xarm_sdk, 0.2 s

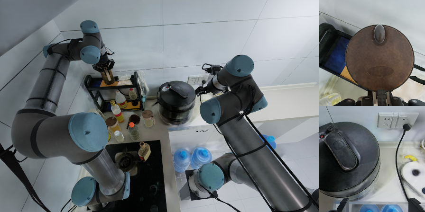R 377 -357 397, 45 0 -89, 0 -100 0, 87. L 639 237 414, 25 11 -96, 41 -91 0, 19. Camera -108 -59 911, 64 -4 -77, -9 -100 -3
right.set_servo_cartesian([376.7, -357.5, 396.9, 179.7, -27.0, 0.3])
right.set_gripper_position(847)
left.set_servo_cartesian([638.7, 237.1, 413.8, -180.0, -15.7, 23.9])
left.set_gripper_position(184)

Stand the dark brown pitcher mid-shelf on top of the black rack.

left.set_servo_cartesian([637.9, 236.5, 397.5, -180.0, -15.7, 23.9])
left.set_gripper_position(1)
